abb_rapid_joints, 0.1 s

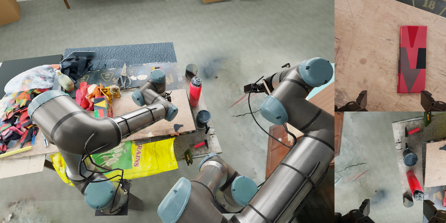R joints 44 -127 111 -94 -71 -41, 371 -366 424, 46 0 -89, 1 100 1, 87. L joints 49 -75 111 -125 -90 112, 486 62 90, -1 1 -100, 45 -89 -1, 87. Camera -83 24 1046, 50 -1 -86, -2 -100 0
T_ROB_R: MoveAbsJ [44.4,-126.5,110.7,-94.1,-70.7,-40.9], vmax, fine, tool0;
T_ROB_R: g_MoveTo 87.4;
T_ROB_L: MoveAbsJ [49.2,-74.7,110.7,-125.3,-90.0,112.3], vmax, fine, tool0;
T_ROB_L: g_MoveTo 86.9;

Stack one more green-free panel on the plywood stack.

T_ROB_R: g_MoveTo 87.6;
T_ROB_L: MoveAbsJ [46.2,-66.5,107.8,-130.8,-90.1,109.2], vmax, fine, tool0;
T_ROB_L: g_MoveTo 87.6;
